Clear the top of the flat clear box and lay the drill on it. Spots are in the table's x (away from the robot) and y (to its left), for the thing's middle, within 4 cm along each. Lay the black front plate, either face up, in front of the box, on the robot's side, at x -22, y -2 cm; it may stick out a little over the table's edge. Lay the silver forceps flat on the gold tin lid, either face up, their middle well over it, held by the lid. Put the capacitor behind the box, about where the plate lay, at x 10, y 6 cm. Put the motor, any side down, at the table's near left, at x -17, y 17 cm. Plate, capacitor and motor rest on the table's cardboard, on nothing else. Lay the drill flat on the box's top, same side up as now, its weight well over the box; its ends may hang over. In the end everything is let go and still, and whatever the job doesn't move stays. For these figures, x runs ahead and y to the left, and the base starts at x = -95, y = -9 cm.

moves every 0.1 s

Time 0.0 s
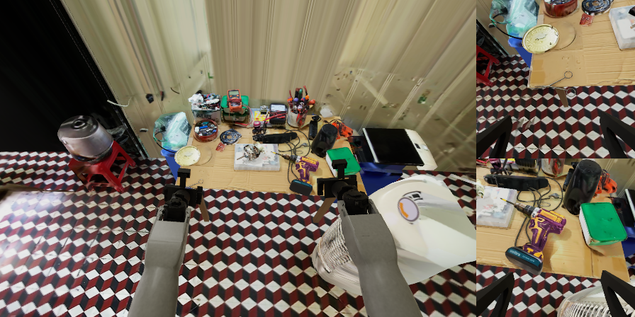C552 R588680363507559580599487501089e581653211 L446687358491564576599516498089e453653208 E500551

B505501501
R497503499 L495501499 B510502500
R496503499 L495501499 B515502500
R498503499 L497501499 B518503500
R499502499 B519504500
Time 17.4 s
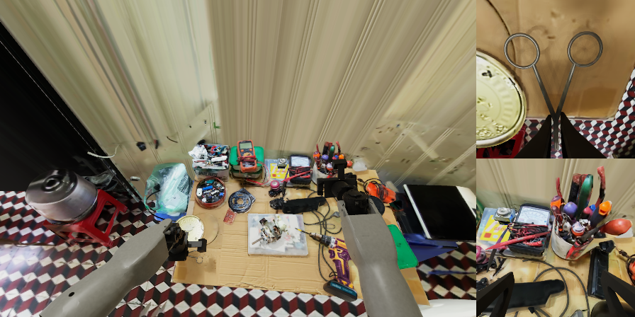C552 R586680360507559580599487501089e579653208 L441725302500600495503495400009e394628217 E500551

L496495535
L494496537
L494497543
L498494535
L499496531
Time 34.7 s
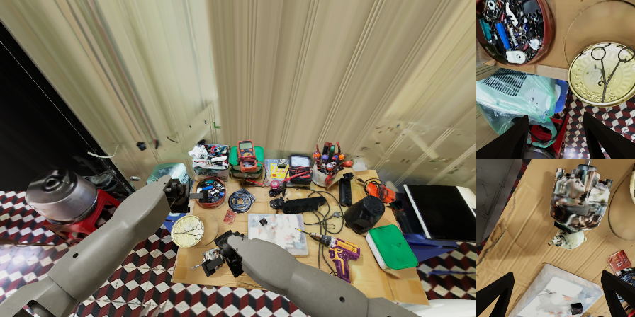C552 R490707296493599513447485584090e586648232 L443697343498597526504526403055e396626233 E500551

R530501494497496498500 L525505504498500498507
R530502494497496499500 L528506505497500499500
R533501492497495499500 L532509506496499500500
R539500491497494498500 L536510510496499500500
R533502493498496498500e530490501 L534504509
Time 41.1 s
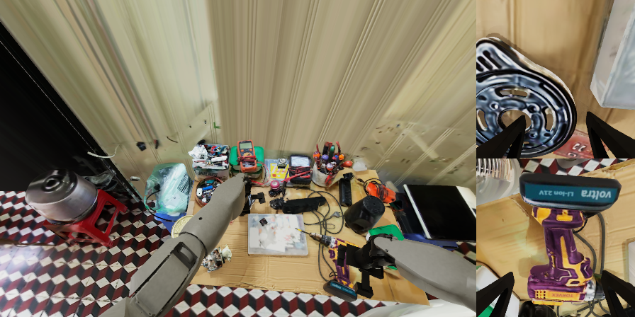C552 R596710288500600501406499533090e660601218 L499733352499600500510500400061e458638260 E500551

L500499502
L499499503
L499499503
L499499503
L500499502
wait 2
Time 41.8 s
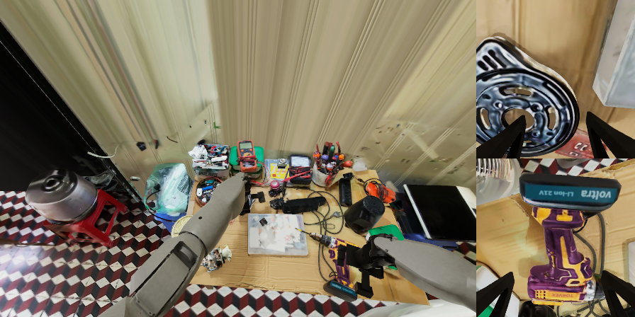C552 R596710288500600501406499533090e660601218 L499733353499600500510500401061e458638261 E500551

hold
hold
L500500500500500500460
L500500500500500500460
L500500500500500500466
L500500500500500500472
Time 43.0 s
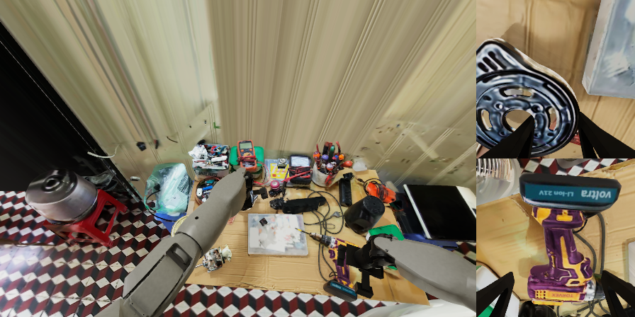C552 R596710288500600501406499533090e660601218 L501722353501600500511500401043e454638259 E500551

L496478483501502501490
L500491467500505501490
L501502468499505501490
L501507465498504501490
L501503466499504501490
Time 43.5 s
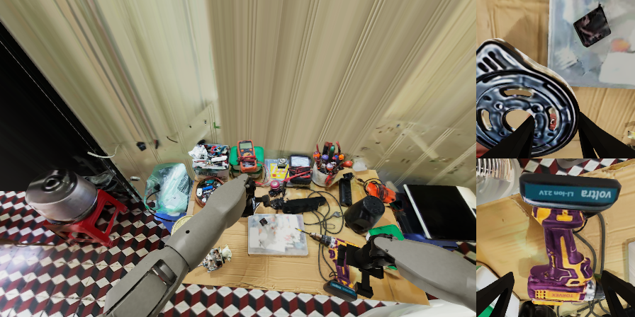C552 R596710288500600501406499533090e660601218 L502718341501600500504500400043e445641251 E500551

L503500463500505500490
L500502475500503500490e492508479
L501504472500503501490e494509477
L505503464500505501490
L508501458499506500490
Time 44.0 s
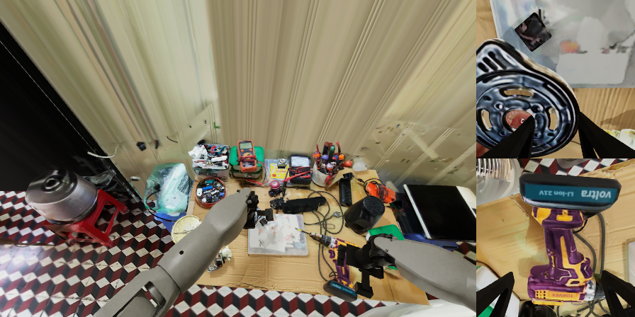C552 R596710288500600501406499533090e660601218 L505718327501600501496501400043e440645241 E500551

L504501472499504500490
L500503473499503500490
L501501469500504501490e493506476
L503500463501505501490e491506471
L504504469499504500490
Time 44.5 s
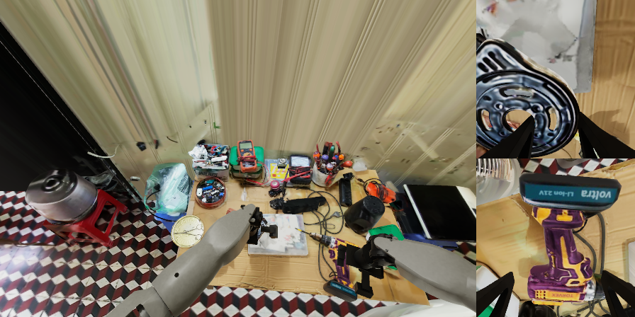C552 R596710288500600501406499533090e660601218 L506717315500600502490502401043e437647233 E500551

L505503469499504500490
L503501468500504500490
L504499462500505500490
L500502473499503501490
L501503471499504501490e498503478
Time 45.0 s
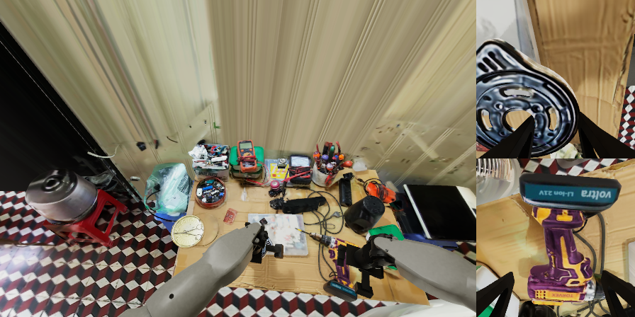C552 R596710288500600501406499533090e660601218 L509718299501600500482500402043e433648223 E500551

L504501468500504500490e498504474
L508500460500505500490
L506502469499504500490
L504502470499504500490
L502502468500504500490
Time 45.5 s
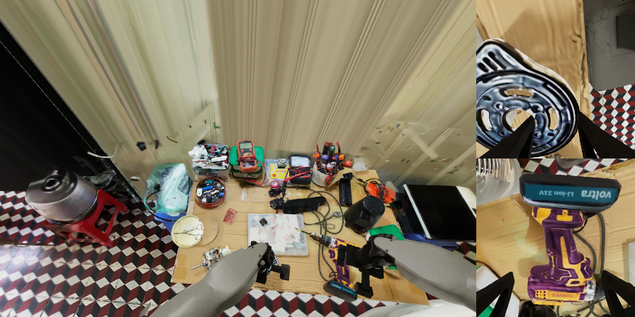C552 R596710288500600501406499533090e660601218 L513718285501600500475500403043e431648214 E500551

L502500466500505501490e495500476
L503509466499505501490e500501475
L505517467499504500490
L505512479
L503514490
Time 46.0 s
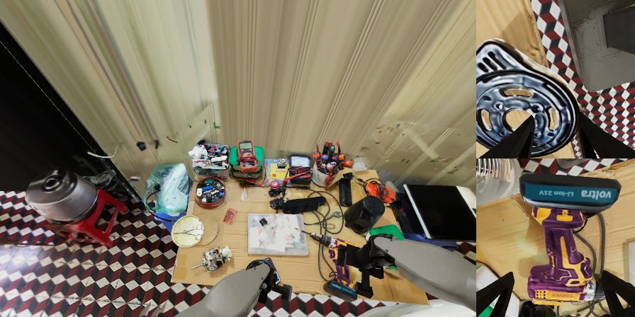C552 R596710288500600501406499533090e660601218 L514722272500600500469500405043e430649206 E500551

L501517498
L500518500
L500511498e509503492
L502508497e509503491
L503509496
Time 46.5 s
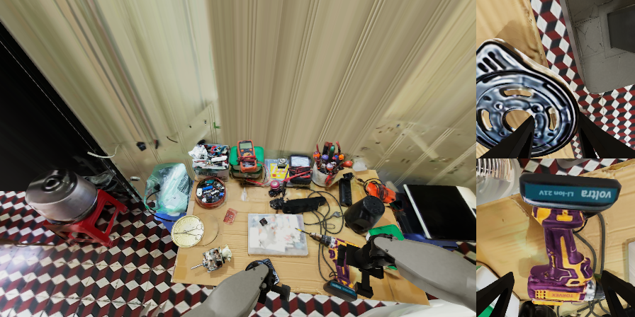C552 R596710288500600501406499533090e660601218 L513728273500600500470500405043e433649204 E500551

L503509497
L501509498
L500509498
L501509498
L502508497
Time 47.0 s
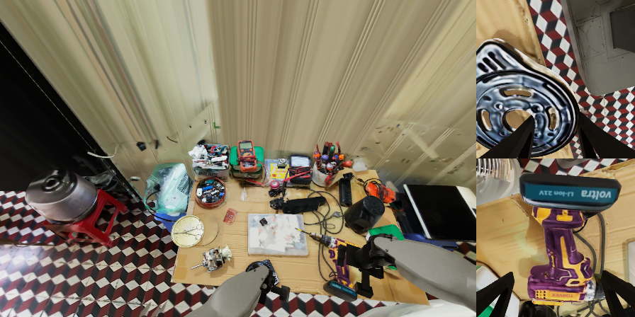C552 R596710288500600501406499533090e660601218 L513732273500600501469501405043e435650203 E500551

L502505497
L502502497
L502501498
L502501498
L502500498
L501500498
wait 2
L500501499500500500516
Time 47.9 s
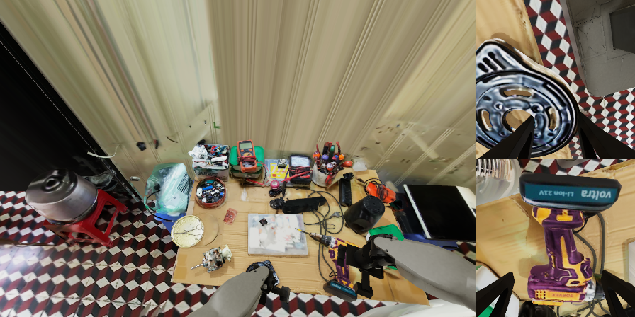C552 R596710288500600501406499533090e660601218 L514733273500600501469501405043e435650203 E500551

L500501499500500500516
L500500499500500500515
hold
hold
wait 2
L499486501
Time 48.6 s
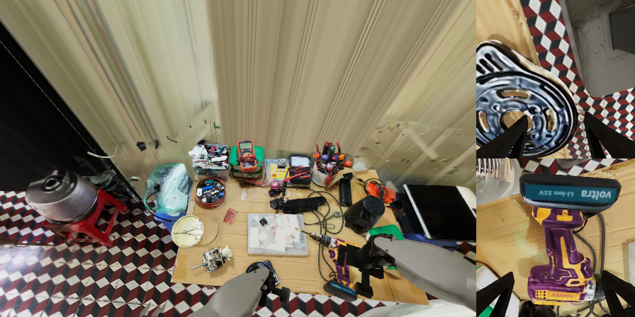C552 R596710288500600501406499533090e660601218 L514733272500600500469500405057e435650204 E500551

L499472501
L502467512500504500500
L500472524501507500500
L502482537501510500505
L503490541501511501505
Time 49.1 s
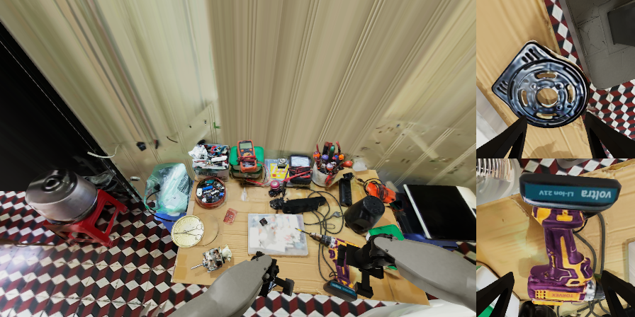C552 R596710288500600501406499533090e660601218 L516721281501600500459501409060e434649211 E500551

L504494542501511501500
L505496540501510500500
L509494538500511499500
L508494539500512500500
L505496527501507501500
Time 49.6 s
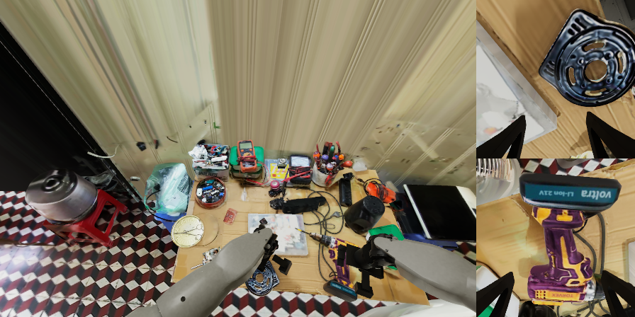C552 R596710288500600501406499533090e660601218 L517719299501600501443501418061e437648227 E500551

L505494529501507500500
L505496530500510500500e505493531
L506497536500512500500e507491537
L502493533502507501500
L504493533501506500500
